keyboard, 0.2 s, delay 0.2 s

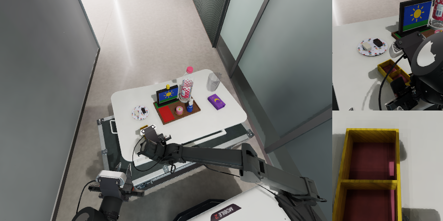R -80 696 295, -37 65 67, 88 0 48, 45. L -144 526 120, 10 25 96, 99 -1 -10, 30. Camera 709, 0 83 56, 100 0 0

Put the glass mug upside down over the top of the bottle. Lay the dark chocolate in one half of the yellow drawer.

R> z14 L> a10 r12 w21 k3 q1 l2 x1
